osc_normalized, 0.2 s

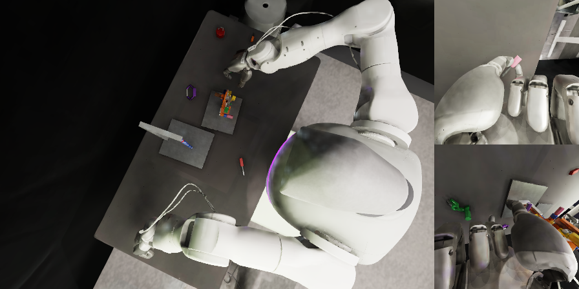R 442 -273 72, -10 22 -97, -91 37 18, 44, tips -57 -60 202, -53 -112 201, -29 -70 100, -9 -76 95, 8 -85 85. L 447 509 54, -37 33 -87, 63 78 3, 10, tips -41 87 190, -41 105 190, -23 78 97, -4 79 90, 17 85 83. Camera 347 107 1089, 4 -9 -100, -90 -44 0

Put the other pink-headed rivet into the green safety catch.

[0.009, -0.015, -0.054, -0.265, -0.034, 0.283, 0.02, 0.000, 0.000, 0.000, 0.000, 0.000, 0.000, 0.000, 0.000, 0.000, 0.000, 0.000, 0.000, 0.000, 0.000, 0.000, 0.000, 0.000, 0.000, 0.000, 0.000, 0.000, 1.00, 0.000, 0.000, 0.000, 0.000, 0.000, 0.000, 0.000, 0.000, 0.000, 0.000, 0.000, 0.000, 0.000, 0.000, 0.000]
